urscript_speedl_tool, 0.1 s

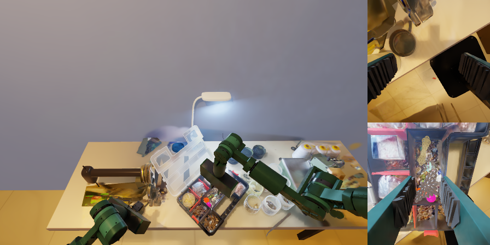R 142 773 348, 8 99 7, 71 0 -70, 31. L -187 782 231, 13 97 22, 86 0 -51, 80. Base. Camera 899, 0 71 71, 100 1 0

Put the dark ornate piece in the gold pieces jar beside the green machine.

speedl(in_tool([0.016, -0.019, -0.030, 0.02, -0.02, 0.01]), a=5) # right
rq_move(166) # right
speedl(in_tool([0.000, 0.000, 0.000, 0.00, 0.00, 0.00]), a=5) # left
rq_move(0) # left
set_base([0.000, 0.000, 0.00])
